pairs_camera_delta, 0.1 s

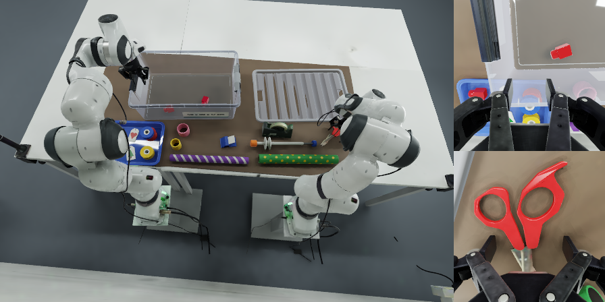R 618 -88 1319, -19 49 85, 55 77 -32, 88. L -432 -343 1141, -1 40 92, 100 1 1, 44. Camera 1171, 1 -39 -92

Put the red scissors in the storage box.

R: position x=+1 y=-1 z=+0 rotation rx=-0.1 ry=-0.1 rz=+0.1 grip=-5 | L: position x=+0 y=+0 z=+0 grip=+1
